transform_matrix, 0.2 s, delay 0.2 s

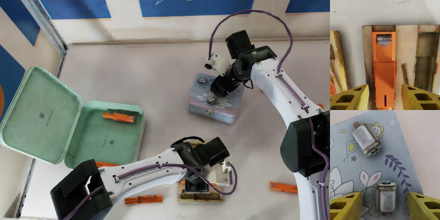R 497 -85 90, 25 34 -91, 79 -61 -1, 44. L 181 -17 39, 0 -18 -98, -100 -3 1, 32. Camera 11 7 856, 45 11 -89, 5 -99 -10
right matrix: 0.558 0.793 0.245 0.497 0.718 -0.609 0.336 -0.085 0.416 -0.012 -0.909 0.090; gripper: 0.044
left matrix: 0.031 -1.000 0.000 0.181 -0.983 -0.030 -0.181 -0.017 0.181 0.005 -0.984 0.039; gripper: 0.032

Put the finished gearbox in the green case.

right matrix: 0.552 0.793 0.256 0.498 0.719 -0.609 0.336 -0.085 0.422 -0.001 -0.906 0.092
left matrix: 0.031 -1.000 0.002 0.181 -0.983 -0.031 -0.181 -0.017 0.181 0.004 -0.984 0.039; gripper: 0.007
